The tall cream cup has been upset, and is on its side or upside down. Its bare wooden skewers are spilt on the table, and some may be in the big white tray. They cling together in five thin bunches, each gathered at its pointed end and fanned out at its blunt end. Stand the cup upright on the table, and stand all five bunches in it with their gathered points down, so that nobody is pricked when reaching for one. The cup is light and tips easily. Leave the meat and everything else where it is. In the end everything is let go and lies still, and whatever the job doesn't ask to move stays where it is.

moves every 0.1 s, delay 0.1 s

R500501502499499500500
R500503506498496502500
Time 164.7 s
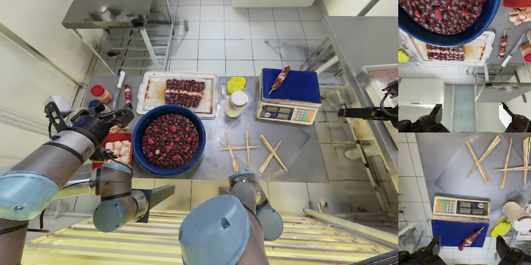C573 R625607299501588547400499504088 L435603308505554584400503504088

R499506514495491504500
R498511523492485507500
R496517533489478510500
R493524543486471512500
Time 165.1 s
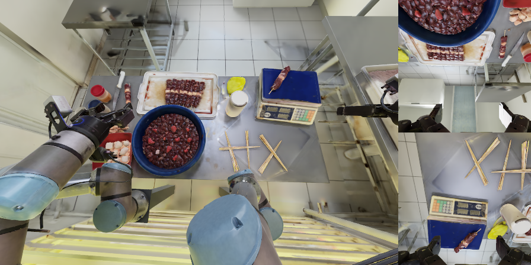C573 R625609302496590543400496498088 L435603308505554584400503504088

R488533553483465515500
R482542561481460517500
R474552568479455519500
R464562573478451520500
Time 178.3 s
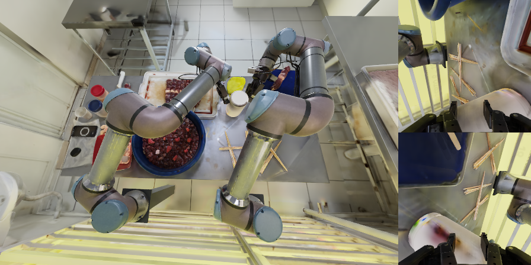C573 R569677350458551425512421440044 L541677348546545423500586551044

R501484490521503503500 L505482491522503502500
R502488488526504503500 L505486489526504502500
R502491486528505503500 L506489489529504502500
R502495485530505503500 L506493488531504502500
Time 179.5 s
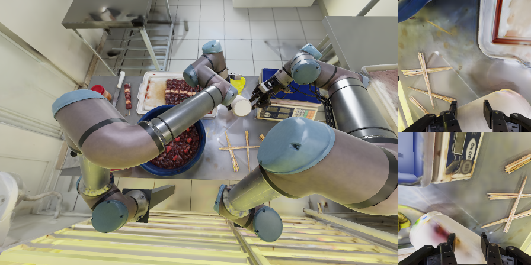C573 R571674341451584477506477403044 L543675341537586466505535593044

R501516489531505500500 L505512491532505499500
R501518490531504500500 L505514492532505499500
R501518490531504500500 L505514492532505499500
R501519491530504499500 L505515493531504498500
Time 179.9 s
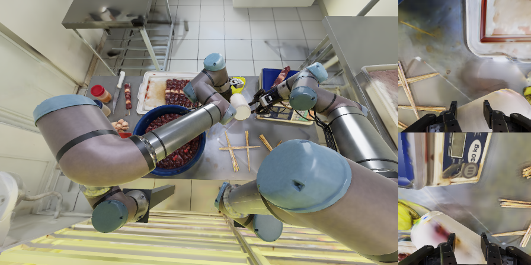C573 R572678338451587502502504400044 L544679339536592488509509599044

R501520492529504499500 L505516494530504498500
R501520493528504499500 L505517495528504497500
R500521493527504499500 L504517495527504497500
R500521494525503499500 L504518495525504497500
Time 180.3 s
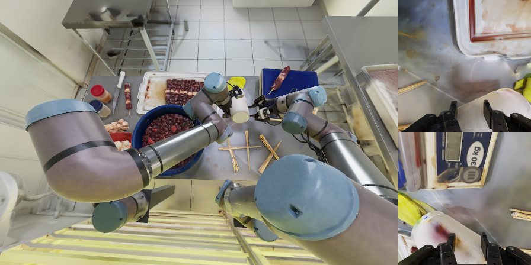C573 R573683336452584525499528404044 L545684338537592510512484598044

R500521495523503499500 L504518496523504498500
R500517496518502499500 L504514496518503498500
R500518497516502499500 L504515497517503498500
R499520497515502499500 L503518497516503498500
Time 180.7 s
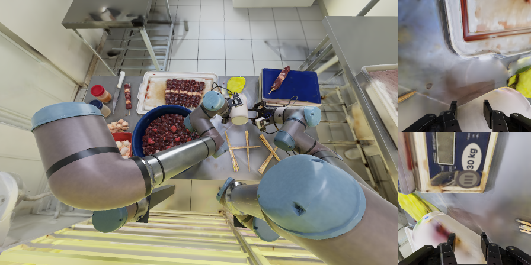C573 R573688335454579542497546411044 L545688338540588526515466593044

R499516497512502500500 L503514497512502499500
R499515498511501500500 L503514497511502499500
R499514498511501500500 L503513497511502499500
R499511499508501500500 L503510498508502499500
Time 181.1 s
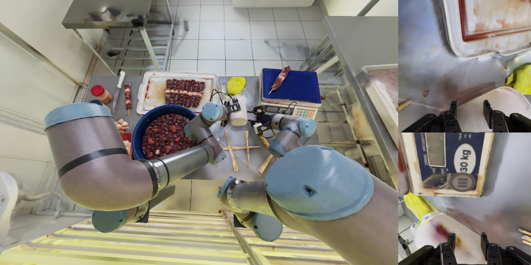C573 R573692334456574551496555417044 L546692338541584535516455588044

R499508499506501500500 L502507498506502499500
R499505499503500500500 L502504498503501499500
R498503499 L502502497
R502500499 L498498498
